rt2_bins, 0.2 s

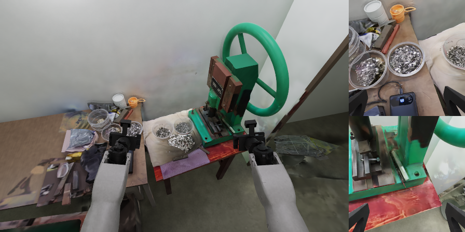R 609 -274 206, 81 -6 -58, 3 -99 14, 89. L 609 291 207, 80 10 -59, -1 -98 -18, 90. Base. Camera 158 60 914, 63 0 -78, 1 -100 0

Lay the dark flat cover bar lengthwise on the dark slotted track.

0 128 128 128 128 128 128 3 128 128 128 128 128 128 2 133 129 128
